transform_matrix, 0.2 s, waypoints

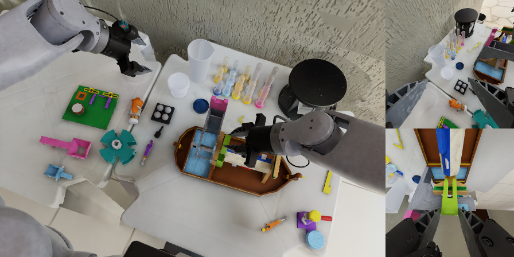R 372 4 213, -3 71 -71, -100 -4 0, 30. L 499 298 289, 45 -43 -79, -82 -56 -16, 82. Camera 100 12 897, 37 13 -92, 34 -94 0
right matrix: 0.033 -0.999 -0.028 0.372 -0.708 -0.044 0.705 0.004 -0.706 -0.003 -0.708 0.213; gripper: 0.030
left matrix: 0.370 -0.815 0.446 0.499 -0.713 -0.556 -0.426 0.298 0.595 -0.161 -0.787 0.289; gripper: 0.082

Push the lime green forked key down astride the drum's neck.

right matrix: 0.039 -0.999 -0.037 0.372 -0.713 -0.054 0.699 0.006 -0.700 0.000 -0.714 0.205; gripper: 0.000
left matrix: 0.368 -0.816 0.446 0.499 -0.713 -0.555 -0.428 0.297 0.596 -0.161 -0.786 0.289
